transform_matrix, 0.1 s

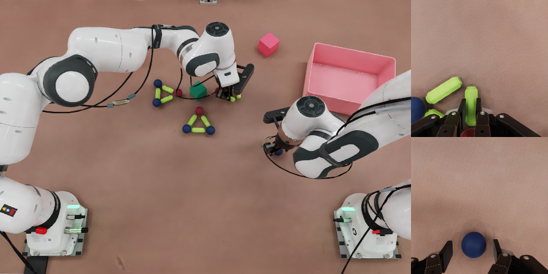R 226 -255 27, -1 0 -100, 27 -96 0, 60. L 461 -77 20, -10 -17 -98, -87 50 0, 17. Camera -107 9 1032, 36 1 -93, 1 -100 0
right matrix: 0.964 0.266 -0.012 0.226 0.266 -0.964 0.000 -0.255 -0.011 -0.003 -1.000 0.027; gripper: 0.060
left matrix: -0.484 -0.869 -0.103 0.461 -0.851 0.495 -0.174 -0.077 0.202 0.004 -0.979 0.020; gripper: 0.017

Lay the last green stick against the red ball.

right matrix: 0.962 0.274 0.000 0.229 0.274 -0.962 0.004 -0.256 0.001 -0.004 -1.000 0.022
left matrix: -0.485 -0.868 -0.103 0.460 -0.851 0.496 -0.173 -0.077 0.201 0.003 -0.979 0.019; gripper: 0.035
